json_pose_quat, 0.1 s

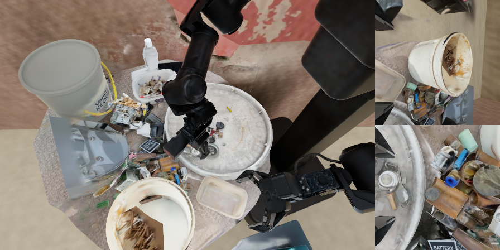R 385 -41 46, 10 -1 -99, 45 -89 6, 93. L 350 210 179, 79 -17 -59, -18 -98 4, 107. Camera 518 268 780, -18 -48 -86, -94 35 0
{"right": {"position": [0.385, -0.041, 0.046], "rotation": [0.019, 0.972, 0.230, 0.048], "gripper": 0.093}, "left": {"position": [0.350, 0.210, 0.179], "rotation": [0.057, 0.888, -0.074, 0.451], "gripper": 0.107}}

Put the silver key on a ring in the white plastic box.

{"right": {"position": [0.392, -0.036, 0.032], "rotation": [0.027, 0.965, 0.257, 0.048]}}
